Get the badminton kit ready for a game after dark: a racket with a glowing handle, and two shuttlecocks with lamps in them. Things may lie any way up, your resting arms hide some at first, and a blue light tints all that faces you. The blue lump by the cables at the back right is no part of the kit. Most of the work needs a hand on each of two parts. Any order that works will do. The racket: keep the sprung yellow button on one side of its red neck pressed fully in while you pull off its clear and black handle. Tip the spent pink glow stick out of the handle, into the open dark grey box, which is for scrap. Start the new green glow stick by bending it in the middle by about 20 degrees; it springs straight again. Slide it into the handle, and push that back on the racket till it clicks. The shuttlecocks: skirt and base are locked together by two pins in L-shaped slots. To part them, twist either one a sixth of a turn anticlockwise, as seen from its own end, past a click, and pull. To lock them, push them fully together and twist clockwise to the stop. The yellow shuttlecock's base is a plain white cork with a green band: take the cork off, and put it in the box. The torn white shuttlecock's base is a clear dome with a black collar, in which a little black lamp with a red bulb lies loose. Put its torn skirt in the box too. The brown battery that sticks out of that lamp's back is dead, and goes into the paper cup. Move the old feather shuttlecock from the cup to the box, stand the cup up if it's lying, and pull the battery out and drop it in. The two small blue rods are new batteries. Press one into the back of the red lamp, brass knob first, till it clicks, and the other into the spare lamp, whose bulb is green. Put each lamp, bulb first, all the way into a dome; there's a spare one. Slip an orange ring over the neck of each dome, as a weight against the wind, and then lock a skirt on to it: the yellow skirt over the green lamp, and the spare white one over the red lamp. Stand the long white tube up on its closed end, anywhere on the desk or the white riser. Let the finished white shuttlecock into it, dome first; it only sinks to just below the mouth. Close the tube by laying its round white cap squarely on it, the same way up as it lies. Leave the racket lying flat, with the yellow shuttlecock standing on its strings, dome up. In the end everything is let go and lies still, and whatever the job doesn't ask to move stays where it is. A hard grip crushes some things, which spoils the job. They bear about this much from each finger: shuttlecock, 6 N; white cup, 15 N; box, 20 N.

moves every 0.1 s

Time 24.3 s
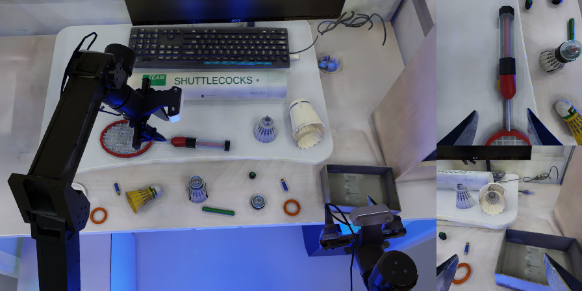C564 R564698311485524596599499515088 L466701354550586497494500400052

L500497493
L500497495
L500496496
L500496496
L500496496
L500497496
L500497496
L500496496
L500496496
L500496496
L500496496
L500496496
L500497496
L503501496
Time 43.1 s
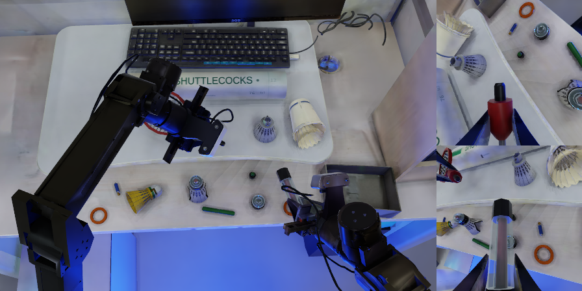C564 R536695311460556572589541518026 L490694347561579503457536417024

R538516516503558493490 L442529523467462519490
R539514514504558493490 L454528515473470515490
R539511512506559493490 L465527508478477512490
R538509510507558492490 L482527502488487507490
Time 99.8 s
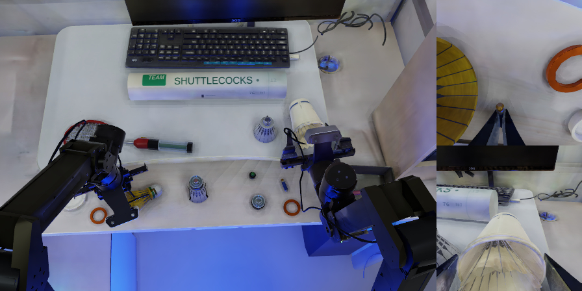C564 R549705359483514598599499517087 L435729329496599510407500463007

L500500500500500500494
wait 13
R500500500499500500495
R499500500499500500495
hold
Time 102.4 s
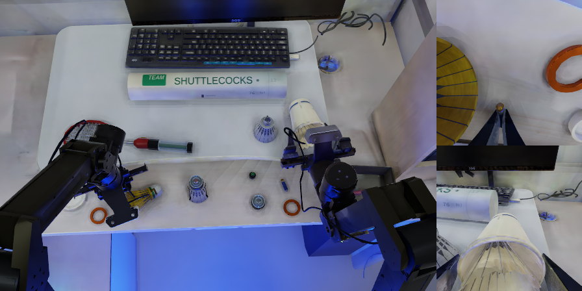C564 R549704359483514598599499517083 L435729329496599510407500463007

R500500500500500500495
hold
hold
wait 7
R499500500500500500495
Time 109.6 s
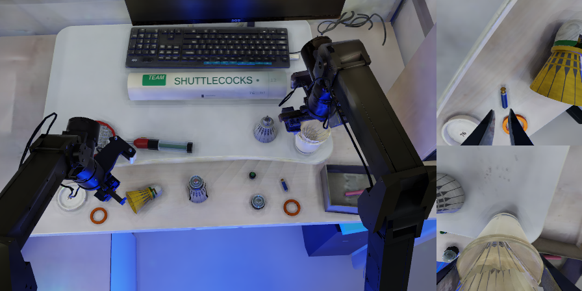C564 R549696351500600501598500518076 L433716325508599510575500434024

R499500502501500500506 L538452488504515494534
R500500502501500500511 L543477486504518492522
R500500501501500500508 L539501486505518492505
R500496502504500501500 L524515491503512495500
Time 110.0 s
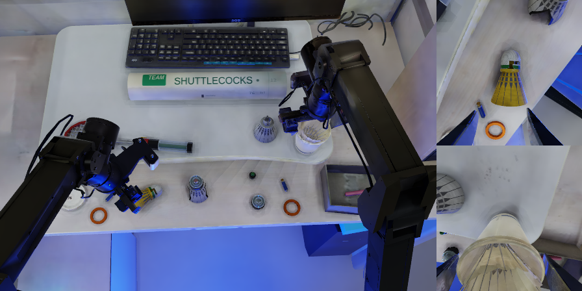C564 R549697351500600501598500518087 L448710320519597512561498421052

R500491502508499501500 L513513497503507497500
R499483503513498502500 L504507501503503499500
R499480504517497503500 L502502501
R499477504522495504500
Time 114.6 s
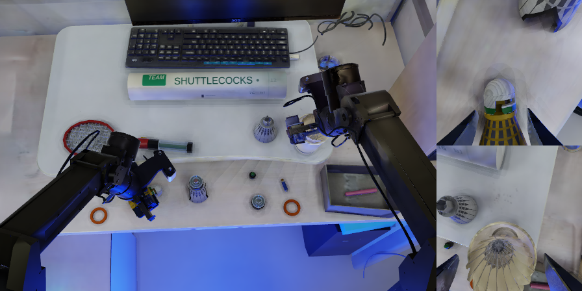C564 R549690351490591540597500526087 L454726323522597513554499416052

hold
L500500500500500500460
L500500500500500500460
L500500500500500500463
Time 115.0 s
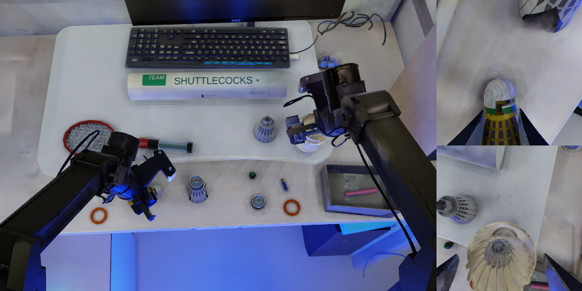C564 R549690351490591540597499526087 L454726323522597513554499416035

L499500500500500500466
L499500500500500501466
L500500500500500500466
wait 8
R500500500500500500495
R500500500500500500495
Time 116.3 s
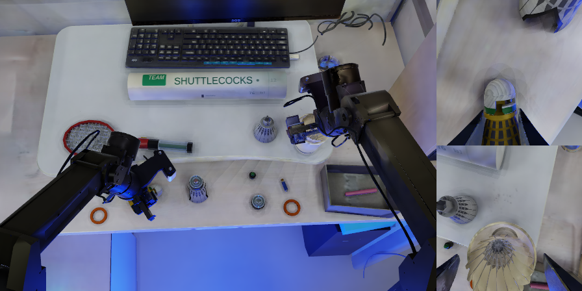C564 R549690351490591540597499526086 L454726323522597513554499416035

R500500500500500500495
R500500500500500500495
R500500500500500500495
R500500500500500500495
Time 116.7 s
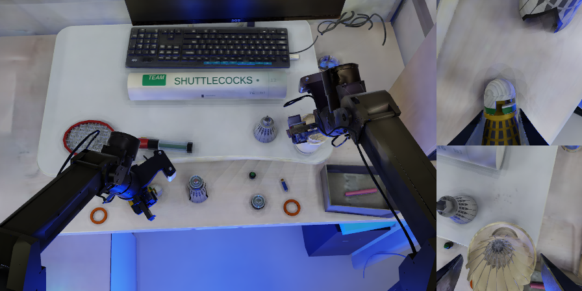C564 R549690351490591540597499526078 L454726323522597513554499416035

R500500500500500500495
R500500500500500500495
hold
hold
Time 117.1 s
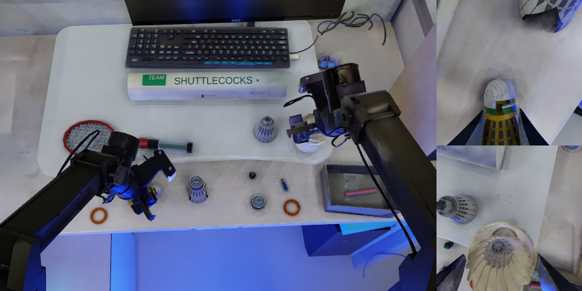C564 R549690351490591540597499526073 L454726323522597513554499416035

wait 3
R500500500500500500495
R500500500500500500495
R500500500500500500495
hold
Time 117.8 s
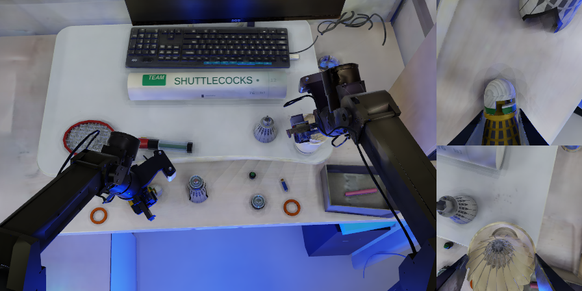C564 R549690351490591540597499526067 L454726323522597513554499416035

hold
hold
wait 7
R500500500500500500495
R500500500500500501495
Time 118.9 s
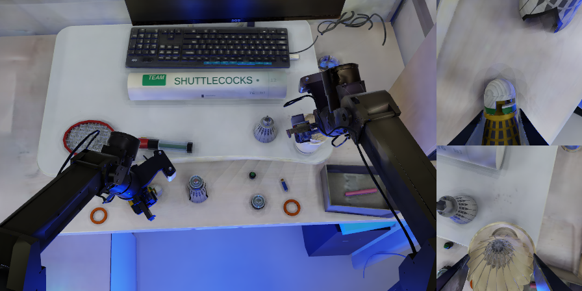C564 R549690351490591540597499526064 L454726323522597513554499416035

hold
hold
hold
hold
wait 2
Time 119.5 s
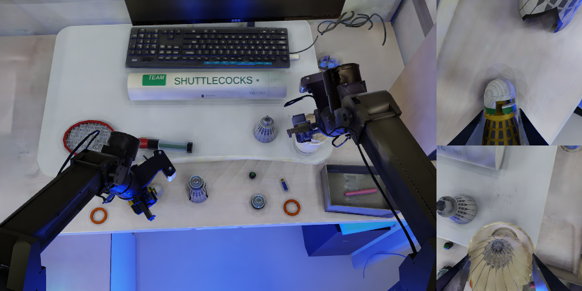C564 R549690351489591540597500526062 L454726323522597513554499416035

hold
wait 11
R500500500500500500495
R500500500500500500495
hold
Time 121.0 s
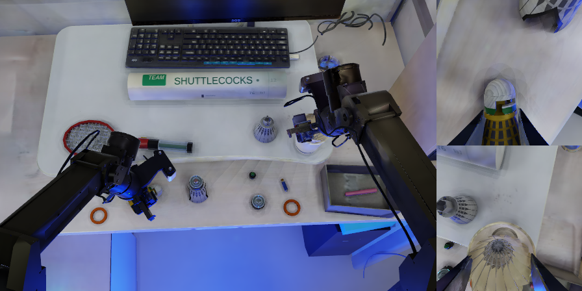C564 R549690351489591540597500526060 L454726323522597513554499416035

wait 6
R500500500500500499495
R500500500500500499509
hold
hold
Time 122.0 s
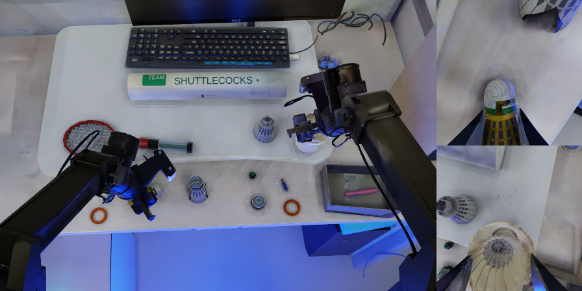C564 R549690351489591540597500526059 L454726323522597513554499416035

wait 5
R501496499 L500493500
R501491499 L500485500
R500478499 L500479500
R499469499 L500477500
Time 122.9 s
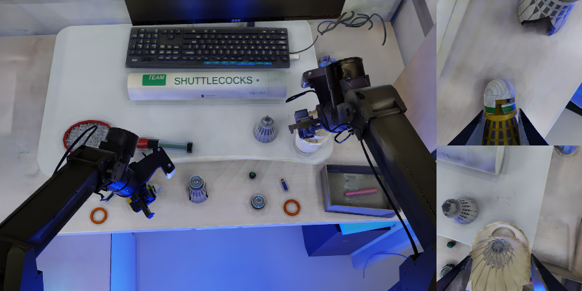C564 R549686351490591541597499525059 L454722323522597513554499416035

R500466498 L500486499
R500469496 L500494499
R500479496 L500498500
R500488497 L501498500
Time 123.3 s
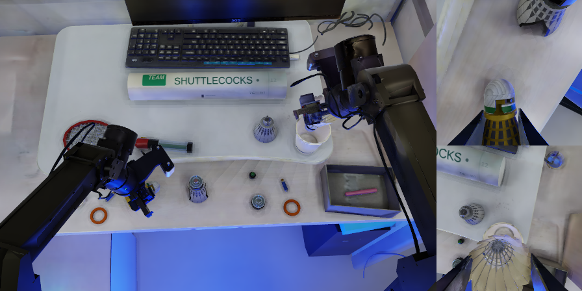C564 R549672352490590542597499526059 L454719323522597512554498416035

R500497497 L501498501
R499501498 L500498501
R499503499
R499502500
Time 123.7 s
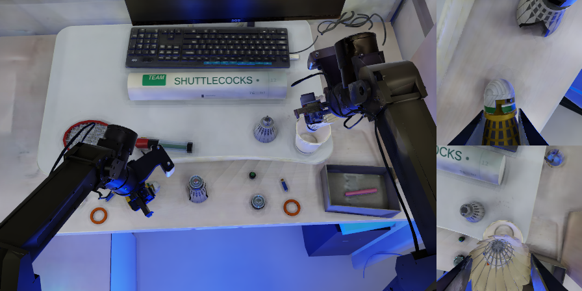C564 R549671351490591541597499526059 L454719323522597513554499416035

R500502500
R500502500
R499502500
R499502500
R499502500
R499502500
R500502500
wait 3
R500495499499499500500 L505495500503501499490
R500488498499498499500 L509490501505503497490
R507489488496491488500 L522478503511508492490
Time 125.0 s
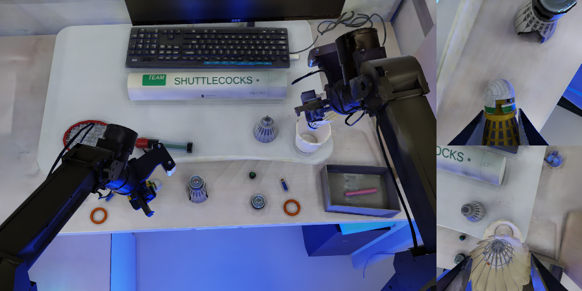C564 R550668351491591540596497528059 L456715324525595517552501415035

R515493479492484478500 L532469505516512487490
R523512469486475467500 L544456506523516482490
R528527463482469462500 L549449508526518480490
R530541462480465461500 L547451508525517481490
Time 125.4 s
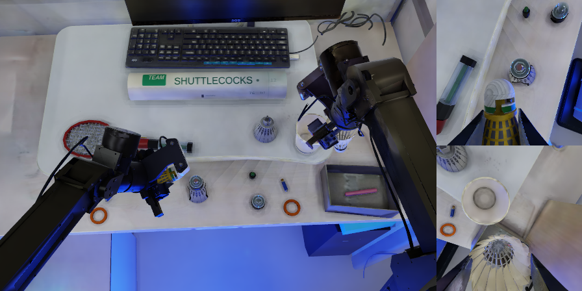C564 R558675339519595525575470559059 L471699326549580535538517409035

R530545464480464462500 L542457507522516483490
R527551471481466465500 L529471505516511488490
R524555476481469469500 L520480504511508492490
R516548487488479479500 L510491503506504496490
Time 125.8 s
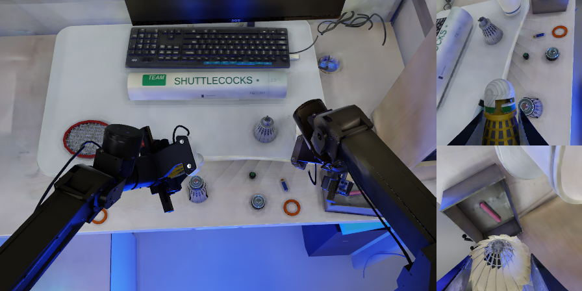C564 R568696327549586515529468590059 L481689328563565541529529409035

R509540495494487488500 L506496501503502498490
R504535501499494495500 L503498501
R502533502500498498500 L503499501
R501523502 L502499501
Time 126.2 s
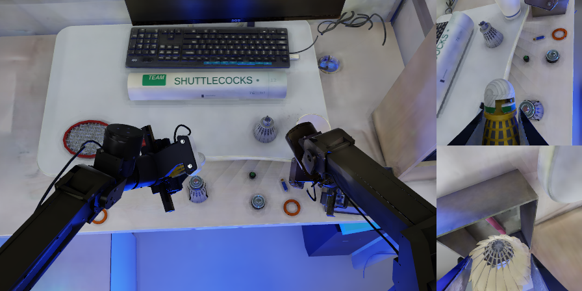C564 R569708326553583516519470593059 L481689329564565542529530409035

R502515502 L502499501
R502507500 L502499501
R502503499 L502499501
R502501499 L502499501
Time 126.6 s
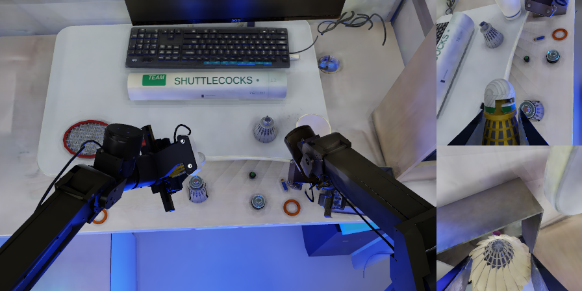C564 R569712327552583517519469593059 L481688329564564542529530409035

R502501499 L502499500
R502501499
R502501499
R502501498
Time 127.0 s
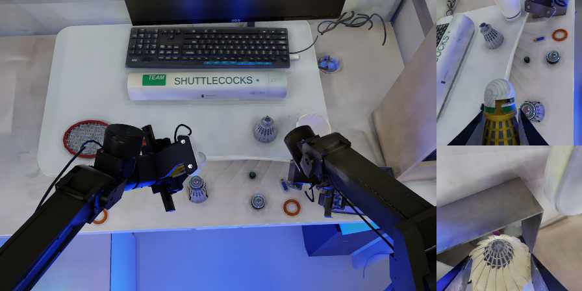C564 R569712327553583517519468593059 L482688329564564542529530409035

R501500499
R501500499
hold
hold
R501500499500500499514
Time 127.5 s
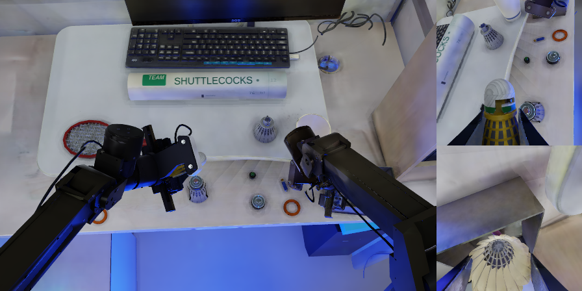C564 R569712326553583517519468593062 L482688329565564542529531409035

R500500499500500499514
R501500499500500499508
hold
hold
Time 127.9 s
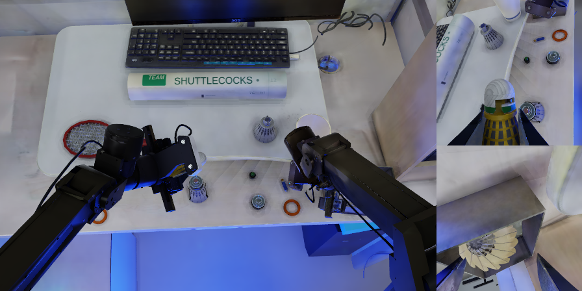C564 R570712326553583517519469593072 L482688329565564542529531409035

hold
hold
hold
R500493500
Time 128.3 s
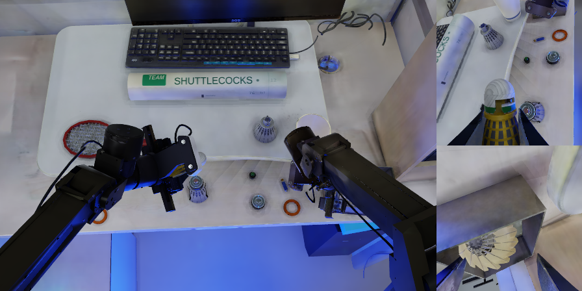C564 R570712326554583517519468593072 L482688329565564542529531409035

R500486500
R499470500
R499458499500500501500
R480459499496503515495
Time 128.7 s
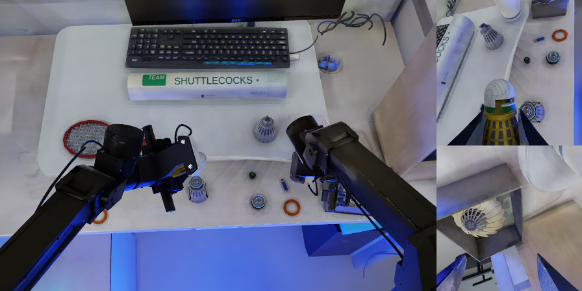C564 R568701328552584518520469593072 L482688329565564542529531409035

R461467499491506528495
R441474499487508541495
R431478497484510547495
R425479498483511551495
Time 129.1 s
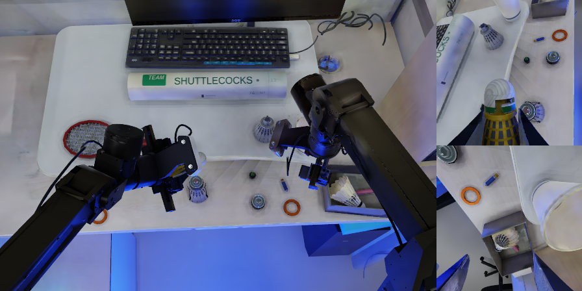C564 R547690329506600501538497593065 L482688329565564542529531409035

R423480499483511552495
R422482500483511553495
R421482502484511554495
R421483505485511554495
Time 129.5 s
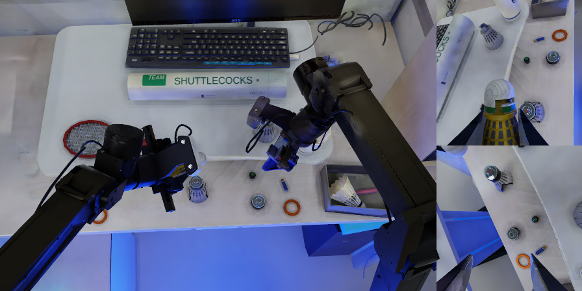C564 R522686329452586485540537584059 L482688329565564542529531409035

R422484508486511554495
R434487508488509546495
R443486507492507538495
R461487504496504524500
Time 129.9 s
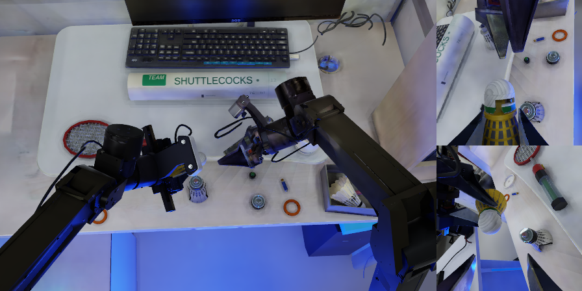C564 R497686330411543483521570568052 L482688329565564542529531409035

R473486503499501514500
R487487500500500508500
R495490499500499505500
R498490498500499504500
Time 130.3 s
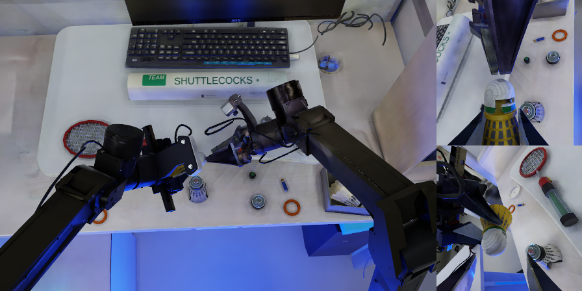C564 R492685331409538485519572567051 L482688329565564542529531409035

R498490498501498504500
R498490498501498504500
R499490497501498504500
R499490498501498504500
R498490498501498504500
R498491497501498504500
R499491498501498504500
R499491498501498504500
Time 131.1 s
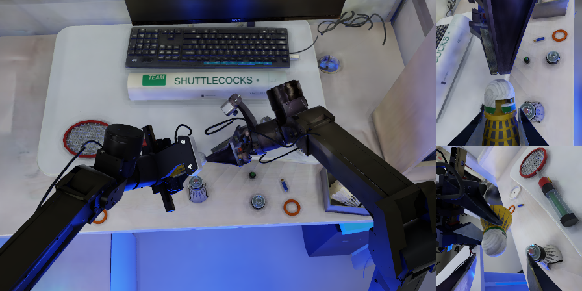C564 R492685331408537485518572567051 L482688329565564542529531409035

R499490498501498504500
R499490497501498504500
R499491497501498504500
R498491498501498504500
R498490498501498504500
R499490498501498504500
R499491498501498504500
R499491498501498504500
R499490498501498504500
R499491498501498504500
R498491498501498504500
R498490498501498504500
R499491498501498504500
R499491498500498504500
R499491498501498504500
R499491498501498503500
R499491498501498503500
R499491498501498503500
R499492498501499503500
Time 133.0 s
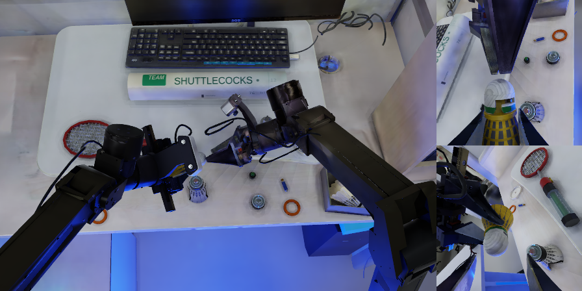C564 R492685331408537484518572567051 L482688329565564542529531409035

R499492498501499504500
R499492499501499504500
R498491499501498503500
R499491498501498503500
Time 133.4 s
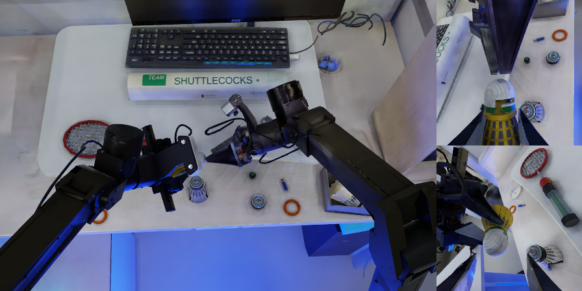C564 R492685331408537485518572567051 L482688329565564542529531409035

R499491498501498503500
R499492498500498503500
R499492498500498503500
R499492499501498503500
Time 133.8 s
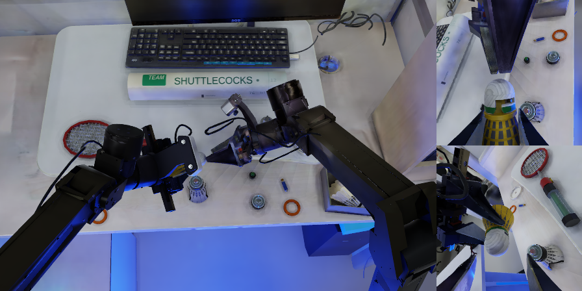C564 R492685331408537484518572567051 L482688329565564542529531409035

R499493499501498503500
R498493499501499504500
R498493499501499504500
R499493499500498503500
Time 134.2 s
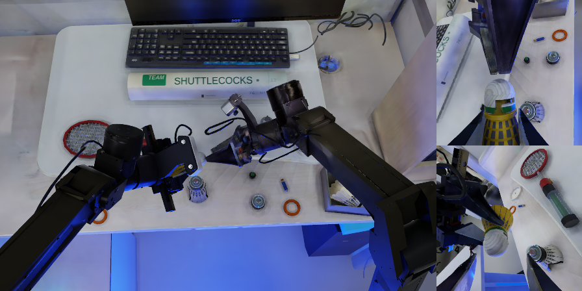C564 R492685331408537485518572567051 L482688329565564542529531409035

R499492498501498503500
R499492498501498503500
R499493498501498503500
R499493498501498503500
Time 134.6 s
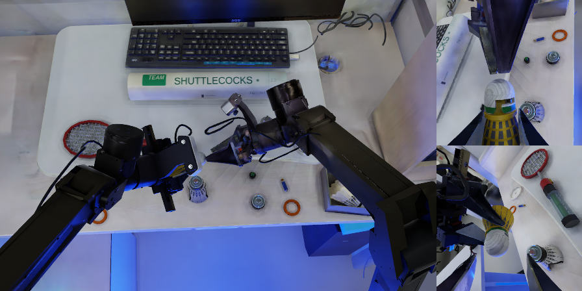C564 R492685331408537485518572567051 L482688329565564542529531409035

R493494497500497504500
R488495496499496504500
R484495495499496504500
R483495495500496504500
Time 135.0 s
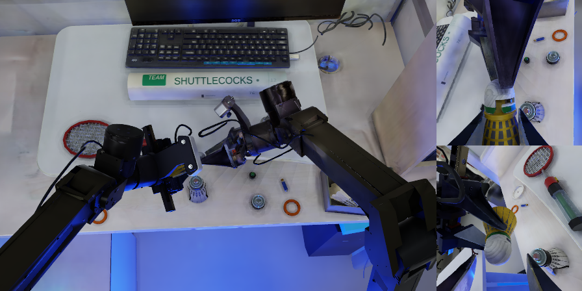C564 R488686330409536482516573567051 L482688329565564542529531409035

R485495497500497504500
R488496498500498503500
R493495499501499503500
R496494500501499503500
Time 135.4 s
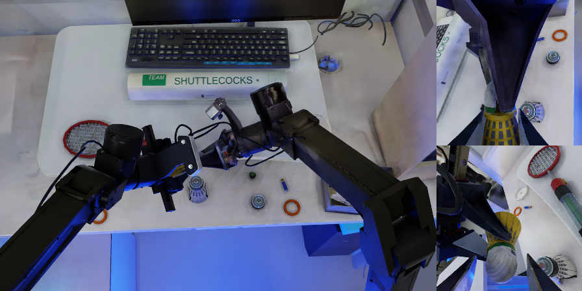C564 R485686329408535481514573567051 L482688329565564542529531409035

R498495500
R499495500
R499495500
R499495499
R499495499
R499495500
R499495500
R499495499
R499495499
R499495499
R499495500
R499495500
R499495499
R499495499500499502460
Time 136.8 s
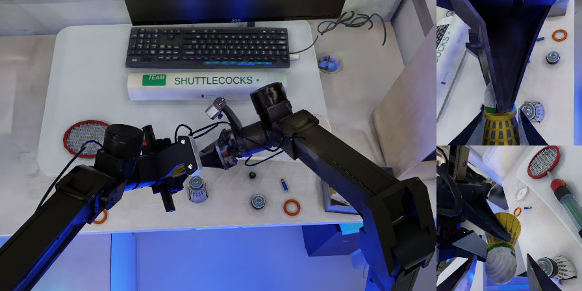C564 R485686329408535481514573567044 L482688329565564542529531409035

R499495499500499502460
R499495499500499502464
R499495499501499502471
R499495499501499502471
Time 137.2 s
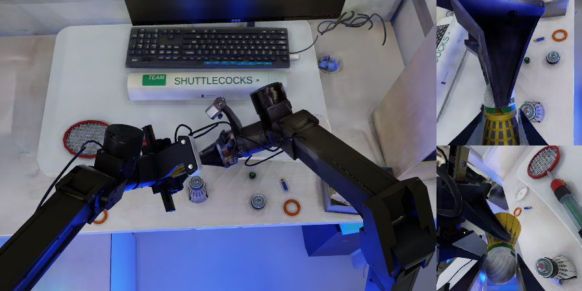C564 R485686329408535481514573567031 L482688329565564542529531409035

R499495499501499502471
R499495499
R499495499
R499496499
R499496499
R499496499
R499496499
R499496499
R499496499
R500497499
R500497499
R499497499
R500497499
R500497499
R499497499
R500497499
R500497499
R500498499
R499497499504498502490 L500501500496502500490
R499497499507496503490 L500501500493503499490
R500498499517493504490 L501501499484507497490
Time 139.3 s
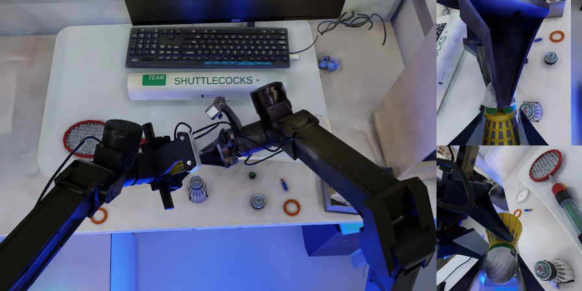C564 R484685329408534481512571570031 L482688329566565539528527408035

R500498498524490505490 L501501497476509496490
R499499497529489506490 L501501496471511495490
R498499497531488506490 L500500495470511494490
R498499496531487506490 L500500494471511494490
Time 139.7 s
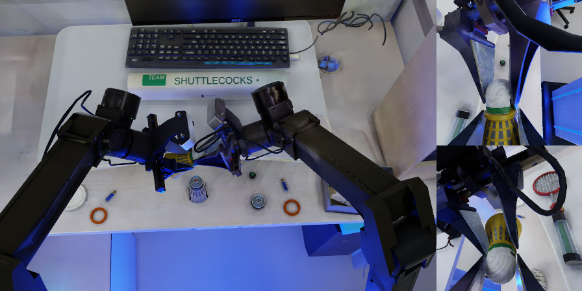C564 R485685330408534482497540591031 L482688329574567504516488402035

R498498495530487506490 L501499494471511494490
R498498495522490505490 L501499494478509496490
R497498495516492504490 L500498493484506496490
R497496495510494504490 L499499493491503498469
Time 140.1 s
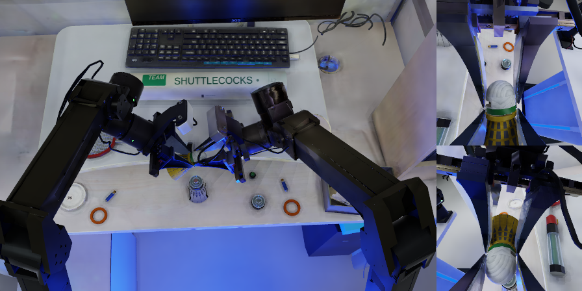C564 R485686330408535482488519597031 L482688329577562482505466406032

R497496495506495503490 L500498494495501498469
R498496496502497502490 L500498496499500499470
R499496496499498502490 L499499497501498500490
R500495497 L498499496
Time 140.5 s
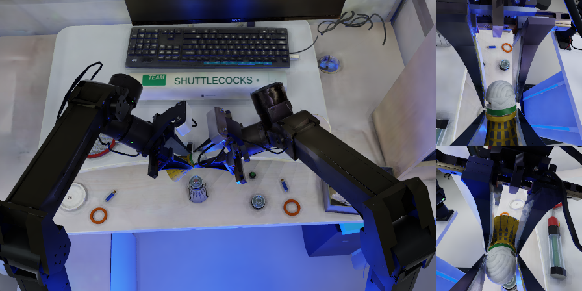C564 R485686329408534480486518597031 L482688329577561482505466406031

R502495499 L496500497
R504496500 L495502498
R506496500 L493503498
R506495500 L491504498
